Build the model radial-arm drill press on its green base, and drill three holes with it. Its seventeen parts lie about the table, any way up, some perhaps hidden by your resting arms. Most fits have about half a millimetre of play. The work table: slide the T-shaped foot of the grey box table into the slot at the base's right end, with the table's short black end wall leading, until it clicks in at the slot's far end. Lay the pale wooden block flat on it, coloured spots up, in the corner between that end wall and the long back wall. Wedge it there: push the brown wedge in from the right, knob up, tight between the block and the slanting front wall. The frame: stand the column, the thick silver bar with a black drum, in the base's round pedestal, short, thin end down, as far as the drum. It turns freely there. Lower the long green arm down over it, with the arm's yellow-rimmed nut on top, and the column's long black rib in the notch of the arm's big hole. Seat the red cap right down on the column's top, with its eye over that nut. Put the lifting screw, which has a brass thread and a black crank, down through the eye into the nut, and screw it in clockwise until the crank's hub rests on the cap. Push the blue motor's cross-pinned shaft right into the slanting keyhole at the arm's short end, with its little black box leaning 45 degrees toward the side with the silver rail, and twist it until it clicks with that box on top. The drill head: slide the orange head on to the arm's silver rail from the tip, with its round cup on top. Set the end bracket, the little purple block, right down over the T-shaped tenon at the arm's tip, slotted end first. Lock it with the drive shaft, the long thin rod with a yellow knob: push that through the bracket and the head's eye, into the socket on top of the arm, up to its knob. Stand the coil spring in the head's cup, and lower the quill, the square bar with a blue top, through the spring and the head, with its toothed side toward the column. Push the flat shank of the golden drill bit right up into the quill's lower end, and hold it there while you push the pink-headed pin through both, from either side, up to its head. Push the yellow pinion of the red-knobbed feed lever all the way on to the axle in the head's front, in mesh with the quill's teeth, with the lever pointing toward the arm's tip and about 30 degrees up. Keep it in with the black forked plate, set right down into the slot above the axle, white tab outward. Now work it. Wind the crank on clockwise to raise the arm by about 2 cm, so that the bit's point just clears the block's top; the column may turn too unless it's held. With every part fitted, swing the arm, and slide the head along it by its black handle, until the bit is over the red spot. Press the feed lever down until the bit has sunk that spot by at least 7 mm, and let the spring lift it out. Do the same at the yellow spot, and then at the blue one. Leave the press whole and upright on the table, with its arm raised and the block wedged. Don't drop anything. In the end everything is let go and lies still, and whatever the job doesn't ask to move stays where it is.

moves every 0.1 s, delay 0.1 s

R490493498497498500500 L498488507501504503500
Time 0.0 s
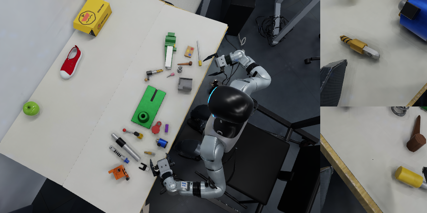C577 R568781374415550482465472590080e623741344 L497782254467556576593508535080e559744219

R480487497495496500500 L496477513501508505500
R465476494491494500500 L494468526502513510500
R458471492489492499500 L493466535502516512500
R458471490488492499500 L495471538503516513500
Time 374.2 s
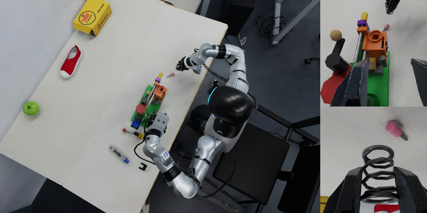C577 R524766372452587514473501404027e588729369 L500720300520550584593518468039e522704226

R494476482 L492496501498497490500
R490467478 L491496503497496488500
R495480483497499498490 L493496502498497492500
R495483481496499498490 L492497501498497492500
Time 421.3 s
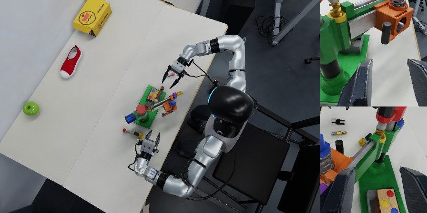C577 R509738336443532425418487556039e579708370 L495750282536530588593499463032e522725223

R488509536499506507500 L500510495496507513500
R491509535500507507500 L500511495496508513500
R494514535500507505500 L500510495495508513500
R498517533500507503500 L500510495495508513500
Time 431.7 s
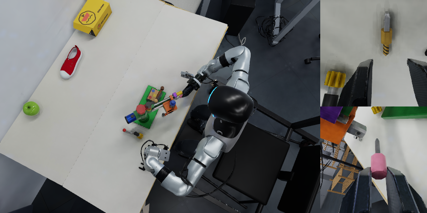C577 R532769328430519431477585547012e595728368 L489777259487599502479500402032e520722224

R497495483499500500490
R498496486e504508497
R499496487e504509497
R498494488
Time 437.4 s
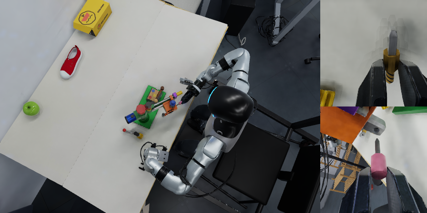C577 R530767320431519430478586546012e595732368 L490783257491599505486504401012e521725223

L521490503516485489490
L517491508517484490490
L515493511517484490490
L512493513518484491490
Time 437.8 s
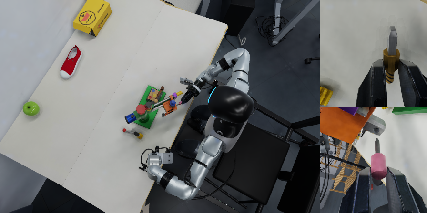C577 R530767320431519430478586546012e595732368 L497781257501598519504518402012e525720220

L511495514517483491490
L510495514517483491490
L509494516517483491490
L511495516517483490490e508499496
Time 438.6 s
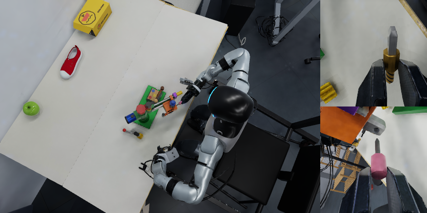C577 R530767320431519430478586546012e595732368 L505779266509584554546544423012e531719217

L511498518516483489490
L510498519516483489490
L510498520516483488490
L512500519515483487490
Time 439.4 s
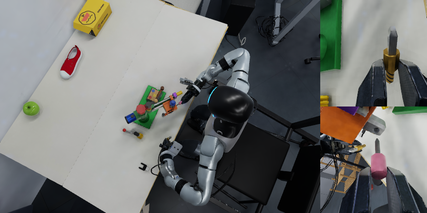C577 R530767320431519430478586546012e595732368 L510777279500558581580548465012e539728215

L510501524515484487490
L510501525515484487490
L511501527515484486490
L511501527515484486490
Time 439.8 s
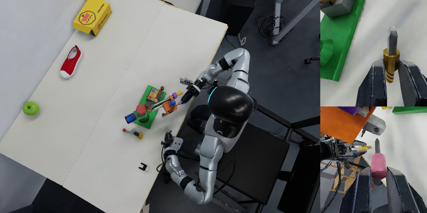C577 R530767320431519430478586546012e595732368 L511777287490543590590542490012e544736216

L510501528515485486490
L510502529515485487490
L510502531515485487490
L510502532515486487490
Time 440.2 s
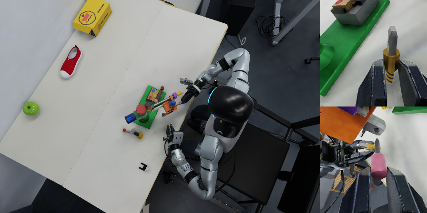C577 R530767320431519430478586546012e595732368 L512777296476529593595529516012e549745220

L510502533515487487490
L509502532513488488490
L509503524509491490490
L508503520507494493490
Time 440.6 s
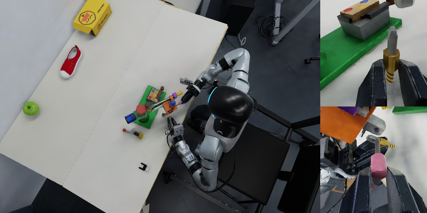C577 R530767320431519430478586546012e595732368 L512778305464518591593514534012e553754226

L507502518506496494490
L507501519506497495490e501510512
L508501516505498495490
L508500514504498495490
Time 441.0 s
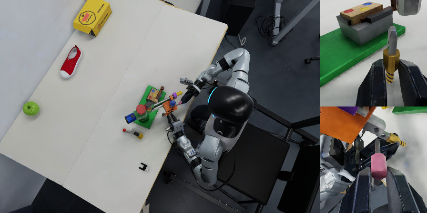C577 R530767320431519430478586546012e595732368 L511779310459515590591509540012e554757231

L508499513504498495490
L508499514505499496490
L508498514505499496490
L508498512504500497490
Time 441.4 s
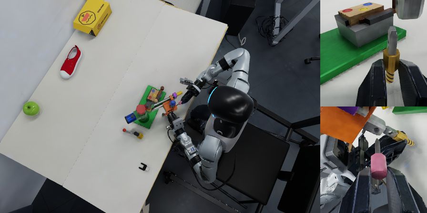C577 R530767320431519430478586546012e595732368 L511780313456514589590504544012e554759233

L508497509504501498490
L509498507503501498490
L509497506503501498490
L509495507503502498490
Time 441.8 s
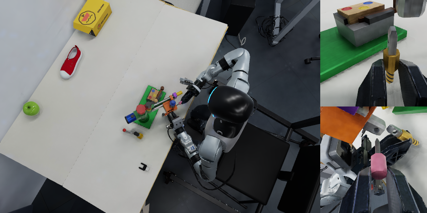C577 R530767320431519430478586546012e595732368 L511780313455514588589503545012e555760234

L509496506503502498490
L508496505
L505498503
L502498502
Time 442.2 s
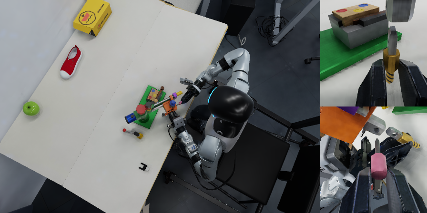C577 R530767320431519430478586546012e595732368 L513779315456513589590501544012e555760235

hold
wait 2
L500498500
L500497500501500502490
L500495500
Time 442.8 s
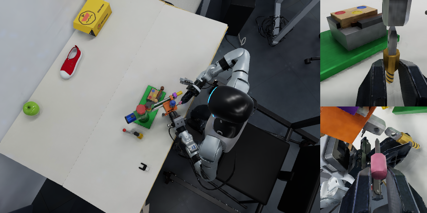C577 R530767320431519430478586546012e595732368 L513778315456512589590501544012e555760235

L501494500
L501494500
L500493499
L500495499
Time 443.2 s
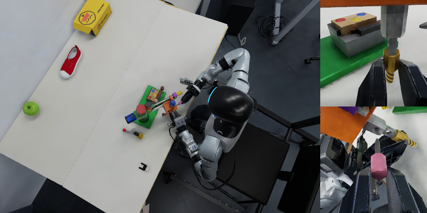C577 R530767320431519430478586546012e595732368 L513776315456510589590501544012e556760234

L500494499
L499495499
L499495499
L499495498
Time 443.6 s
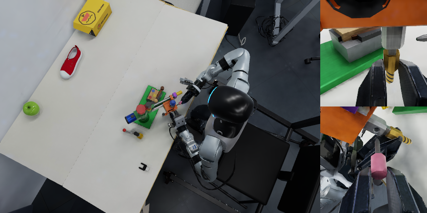C577 R530767320431519430478586546012e595732368 L513773315456510589590502544012e556759234

L500495498
L499496498
hold
hold
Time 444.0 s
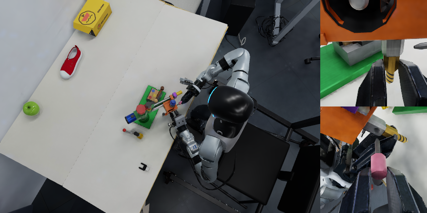C577 R530767320431519430478586546012e595732368 L513772315456510589590503544012e556759233

hold
hold
hold
hold
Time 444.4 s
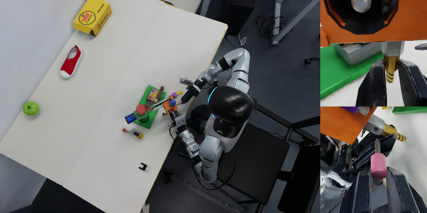C577 R530767320431519430478586546012e595732367 L513772315456511589590503543013e555759233

hold
R500499499498505504490
R499498499496510508490
R496497498497508507490
R493497498500503505490
R495499498
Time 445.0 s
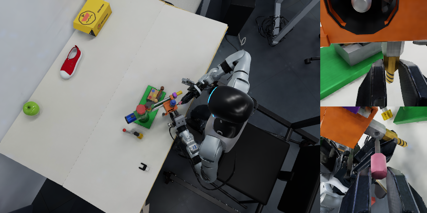C577 R529767319424512436476586544012e597735366 L513772315456511589590503543013e555759233

R499501499
R501502500
hold
hold
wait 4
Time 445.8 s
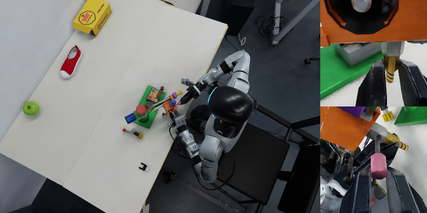C577 R529767319424512436476586545012e596735366 L513772315456511589590503544013e555759233

hold
R499500500500501499490
R498500500
R497499499
R495499498
R494499497
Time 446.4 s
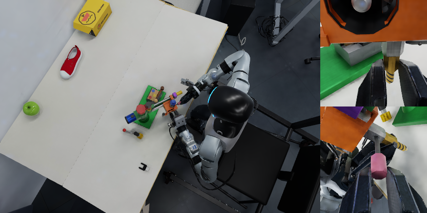C577 R528767319424513436476586546012e596736366 L513772315456511589590503544013e555759233

R493500496
R495501498
R494500497
R493500497e500510496
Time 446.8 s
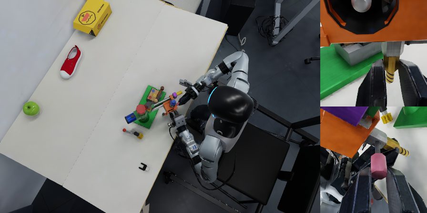C577 R527767318424513436476586546012e595737366 L513772315456511589590503544013e555759233

R494500497e501510496
R494499498
R493499497
R494499498
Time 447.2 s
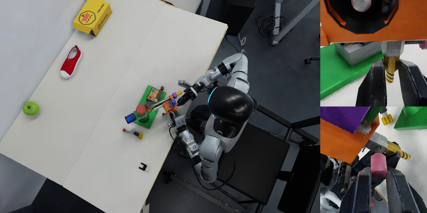C577 R524767317424513436477586545012e595739365 L513772315456511589590503544013e555759233

R494499497
R493499497
R494499497
R495499498e500508496
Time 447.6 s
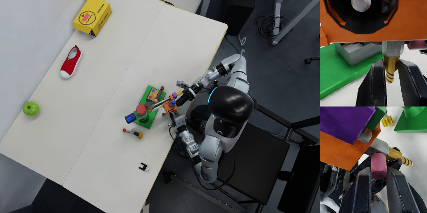C577 R523767316424513436477586546012e593741364 L513772315456511589590503544013e555759233

R496498499499500501490e501508495
R495496499
R495496499
R495495499500500502490
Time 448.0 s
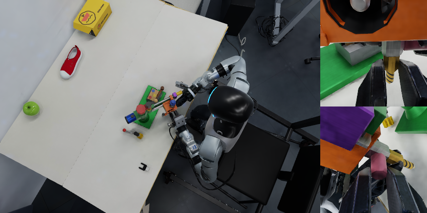C577 R522767315424513436477586545012e593743364 L513772315456511589590503544013e555759233

R495494500
R495494500499500503490 L502500501
R495493500499500503490e501507496 L502500501
R495493500499501503490e502507496 L502500501
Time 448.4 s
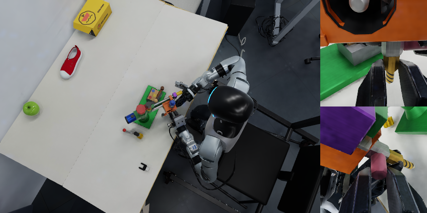C577 R521767315424513436476586545012e593743363 L512772314455511589589503545013e555759233

R496493501500501503490 L502500501
R496493500 L502500501
R496494500 L502500501
R496494500 L502500501
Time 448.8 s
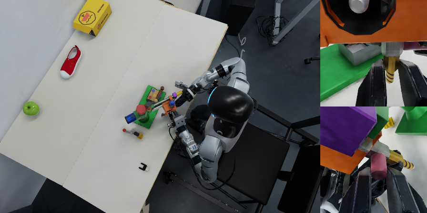C577 R521767315424513436476586545012e594744363 L512772314455510588589503545013e555759233

R500500500500500500490 L502500501
L502501501
L502501501
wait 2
R500500500500500500525 L500501499499500499525
R501501500500500500525 L498502498499499500525
R501501500500500500519 L495502497499497500520
